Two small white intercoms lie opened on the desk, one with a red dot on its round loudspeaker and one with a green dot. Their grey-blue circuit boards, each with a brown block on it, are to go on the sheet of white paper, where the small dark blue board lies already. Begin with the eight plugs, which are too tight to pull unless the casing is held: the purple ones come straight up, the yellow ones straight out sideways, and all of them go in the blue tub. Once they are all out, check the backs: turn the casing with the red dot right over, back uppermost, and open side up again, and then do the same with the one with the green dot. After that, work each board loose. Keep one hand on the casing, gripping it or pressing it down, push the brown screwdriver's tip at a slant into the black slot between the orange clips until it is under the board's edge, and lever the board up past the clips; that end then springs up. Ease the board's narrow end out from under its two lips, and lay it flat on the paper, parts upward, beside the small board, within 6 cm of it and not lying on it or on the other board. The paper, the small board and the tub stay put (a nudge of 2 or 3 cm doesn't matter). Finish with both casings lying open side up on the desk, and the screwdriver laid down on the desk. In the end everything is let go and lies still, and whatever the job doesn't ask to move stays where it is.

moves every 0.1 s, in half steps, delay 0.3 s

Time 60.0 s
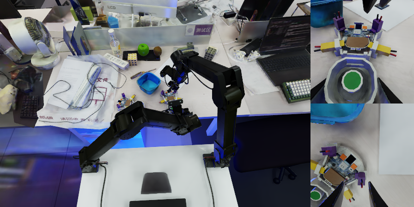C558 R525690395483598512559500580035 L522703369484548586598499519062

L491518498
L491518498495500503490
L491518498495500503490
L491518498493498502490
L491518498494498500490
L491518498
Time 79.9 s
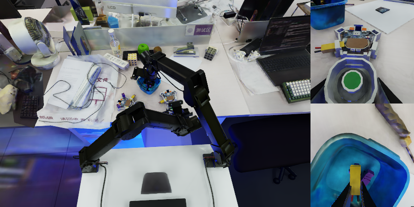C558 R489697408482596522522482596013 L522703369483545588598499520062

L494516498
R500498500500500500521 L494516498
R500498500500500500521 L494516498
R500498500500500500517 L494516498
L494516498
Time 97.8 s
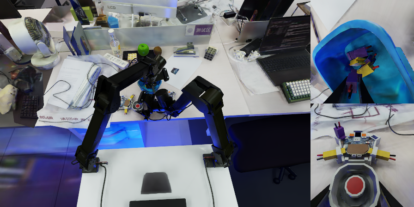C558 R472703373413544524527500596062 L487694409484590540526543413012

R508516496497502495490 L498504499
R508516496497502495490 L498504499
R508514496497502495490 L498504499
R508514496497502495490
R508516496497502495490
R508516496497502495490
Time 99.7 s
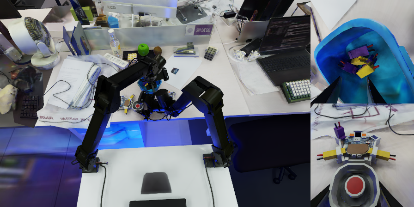C558 R472703373413544524527500596062 L487692409484591539526542413033

R508516496497502495490 L388462400474486475500
R508514496497502495490 L387508395475486471500
R508514496497502495490 L394528403482488466500
R508514496497502495490 L403546410486490464500
R508516496497502495490 L414556419490490465500
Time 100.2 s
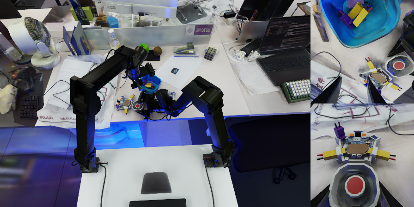C558 R472703373413544524527500596062 L467677392493597521540523411033

R508516496497502495490 L440558441493494471500
R508514496497502495490 L464554462495496475500
R508514496497502495490 L495544488500500482500
R508516496497502495490 L509536502503502490500
R508516496497502495490 L516528509505504494500
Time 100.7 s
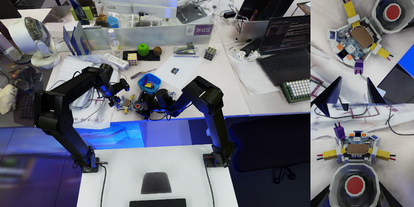C558 R472703373413544524527500596062 L443690371512599509554501416033

R508514496497502495490 L516528506
R508514496497502495490 L513520503
R508514496497502495490 L510514503
R508516496497502495490 L509504502
R508516496497502495490 L507502501
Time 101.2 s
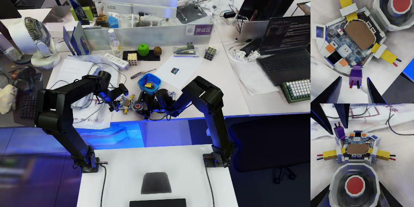C558 R472703373413544524527500596062 L443698371517598510555499416033

R508514496497502495490 L507500498
R508514496497502495490 L507500498
R508516496497502495490 L507500498
R508516496497502495490 L507498498
R508514496497502495490 L507498498
R508514496497502495490 L504500498
R508516496497502495490
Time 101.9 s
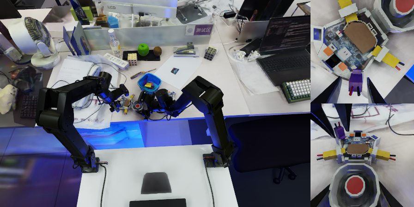C558 R472703373413544524527500596062 L444700371518598510554499416033

R508516496497502495490
R508516496497502495490
R508514496497502495490 L500500500500502500467
R508514496497502495490 L500500500502502501467
R508516496497502495490 L500500500502502501481
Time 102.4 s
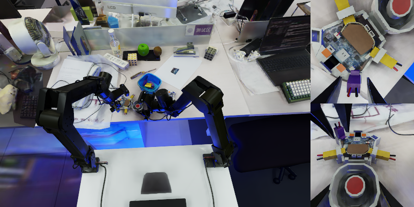C558 R472703373413544524527500596062 L444700371518598510554499416033

R508516496497502495490 L497500503503500503486
R508514496497502495490 L497494503502500501486
R508514496497502495490 L499490502500500503486
R508514496497502495490 L499484502
R508516496497502495490 L499480502
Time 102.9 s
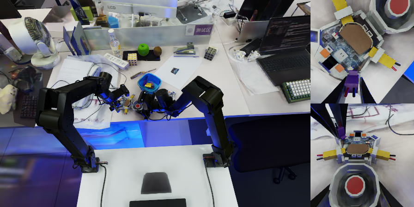C558 R472703373413544524527500596062 L444700371519598510553499415015

R508516496497502495490 L497474500
R508514496497502495490 L497470500
R508514496497502495490 L497464500
R508516496497502495490 L497464497
R508516496497502495490 L521448512499490492490
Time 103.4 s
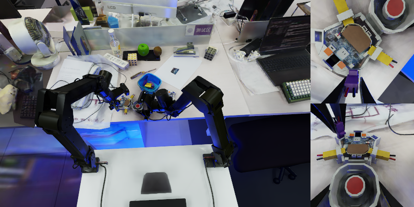C558 R472703373413544524527500596062 L444696371518598510553499415015

R508514496497502495490 L545434527497480485490
R508514496497502495490 L584428553494472474490
R508516496497502495490 L606436566487468468490
R508514496497502495490 L621460576483466467490
R508514496497502495490 L626480580482466469490
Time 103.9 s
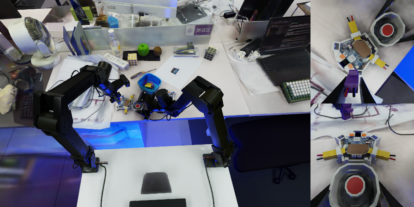C558 R472703373413544524527500596062 L450684377523596513558498419015

R508514496497502495490 L624516579479468469490
R508516496497502495490 L623538578477468468490
R508516496497502495490 L608558573478470471490
R508514496497502495490 L596564566481474473490
R508514496497502495490 L566554545486482480490
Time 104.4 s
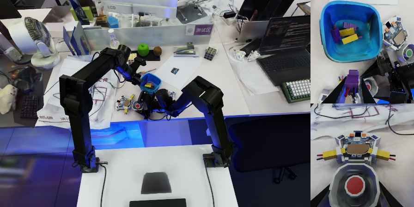C558 R472703373413544524527500596062 L478680397541590511572474436015

R508514496497502495490 L542540528490488484490
R508516496497502495490 L522514514495494490490
R508514496497502495490 L512498508500496494490
R508514496497502495490 L506492502
R508516496497502495490 L504492501
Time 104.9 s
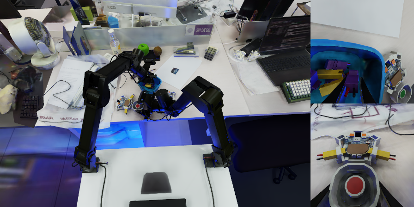C558 R472703373413544524527500596062 L494695408552585507576457452015

R508516496497502495490 L504492501
R508514496497502495490 L504492501
R508514496497502495490 L504492501
R508514496497502495490 L503492500
R508516496497502495490 L503494500
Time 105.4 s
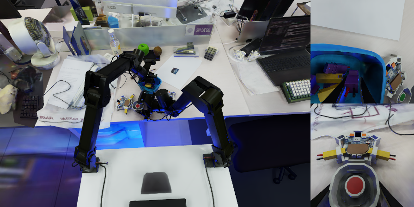C558 R472703373413544524527500596062 L495695408553584507577456453015

R508514496497502495490 L502494501
R508514496497502495490
R508516496497502495490
R508516496497502495490
R508514496497502495490
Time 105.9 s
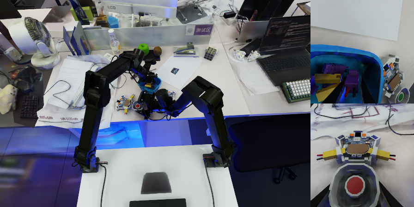C558 R472703373413544524527500596062 L495695408554584507576455453015

R508514496497502495490 L500500500500500500520
R508516496497502495490 L500500500500500500520
R508516496497502495490 L500500500500500500515
R508514496497502495490
R508514496497502495490
R508514496497502495490
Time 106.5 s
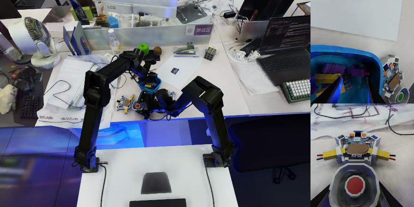C558 R472703373413544524527500596062 L496694408554584507576455453033

R508514496497502495490
R508516496497502495490 L492480494500496503500
R508516496497502495490 L488460487499494507500
R508514496497502495490 L463434461497484516500
R508514496497502495490 L441426437495476525500
R508516496497502495490 L421432417497470529500
R508516496497502495490 L410450405498466530500
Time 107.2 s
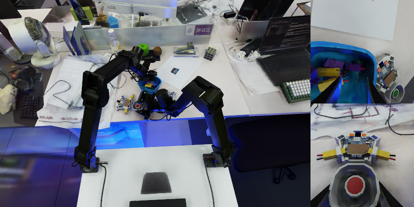C558 R472703373413544524527500596062 L494689407552585509578457455033

R508514496497502495490 L402482396500464531500
R508514496497502495490 L398502398501464533500
R508516496497502495490 L401534403505464531500
R508514496497502495490 L406556410510464529500
R508514496497502495490 L417580425512466526500
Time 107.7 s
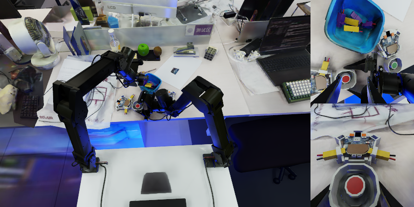C558 R472703373413544524527500596062 L475674385531593518593474475033

R508514496497502495490 L428590439513466524500
R508516496497502495490 L453584466513474519500
R508516496497502495490 L473574488512480513500
R508514496497502495490 L491556508509488508500
R508514496497502495490 L498546514503494505500
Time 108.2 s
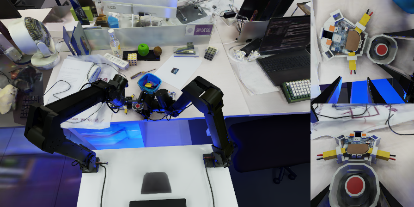C558 R472703373413544524527500596062 L457689363506596528600495497033

R508516496497502495490 L503538515
R508514496497502495490 L501536511
R508514496497502495490 L498528506
R508516496497502495490 L495522503
R508516496497502495490 L493516502
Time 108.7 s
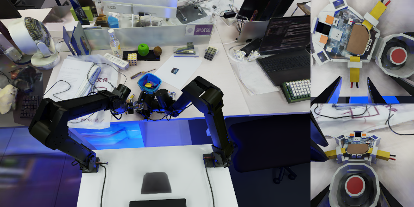C558 R472703373413544524527500596062 L456700364502595532600497503033

R508514496497502495490 L492512501
R508514496497502495490 L490510499500498506500
R508514496497502495490 L490510499500498506500
R508516496497502495490 L491508498500498506500
R508516496497502495490 L493506499
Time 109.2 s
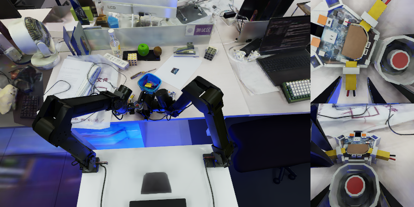C558 R472703373413544524527500596062 L457702365502594533600497503033

R508514496497502495490 L496504499
R508514496497502495490 L497502500
R508514496497502495490 L497502500
R508516496497502495490
R508514496497502495490
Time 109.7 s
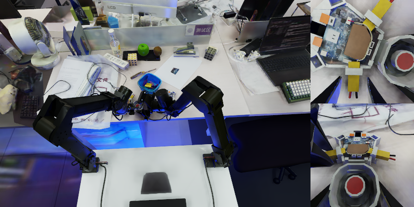C558 R472703373413544524527500596062 L456703364500594533600499504033

R508514496497502495490
R508516496497502495490
R508516496497502495490 L500500500499500502467
R508514496497502495490 L500500500499500502467
R508514496497502495490 L500498500499500502481
R508514496497502495490 L497498500499500502488
R508514496497502495490 L498500496499500502488
R508516496497502495490 L498500490499500502488
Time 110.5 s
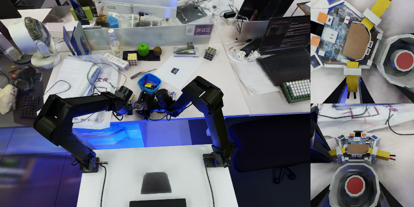C558 R472703373413544524527500596062 L456703364500594533600499503013

R508516496497502495490 L499500483
R508514496497502495490 L497502479497498500490
R510514498497502495490 L496502473
R510514501497504495490 L499504467494498500490
R510514503497504495490 L498504462493498502490
R510514503497504495490 L498504459492498501490
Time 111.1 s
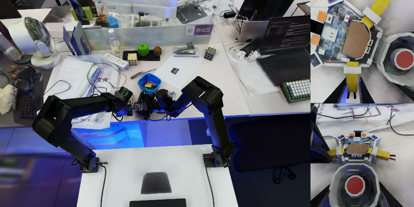C558 R472703372413544523526500596062 L456703363500594533600499504013

R510514503497504495490 L499506457492498501490
R510514503497504495490 L501506459493498499490
R510514503497504495490 L506466471495490493490
R510514503497504495490 L507426480496482489490
R510512503497504495490 L520406532497466479490
